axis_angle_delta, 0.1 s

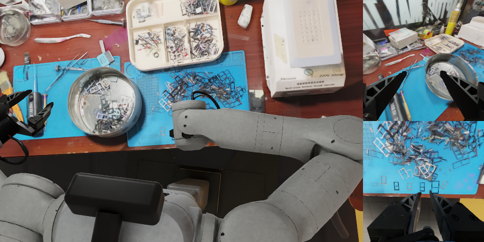R 206 -52 46, -1 1 -100, 16 -99 -1, 26. L 252 400 176, 74 -31 -59, -38 -92 1, 82. Camera 135 -145 1019, 11 15 -98, 11 -98 -14

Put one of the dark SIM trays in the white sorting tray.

right position: 0.1 0.0 -0.2; rotation: -0.48 -0.75 0.45 0.6
